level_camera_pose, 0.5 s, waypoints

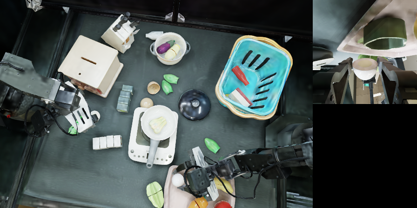R 69 680 -66, -76 58 -28, 34 0 -94, 37. L -212 629 141, 4 100 -2, 54 -3 -84, 54. Camera 714, 0 96 26, 100 0 0
R517670233424558472534500406037 L447657285504600498554497416054

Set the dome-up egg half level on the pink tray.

R519672233426560472535498406030 L445658286501600500553499415054
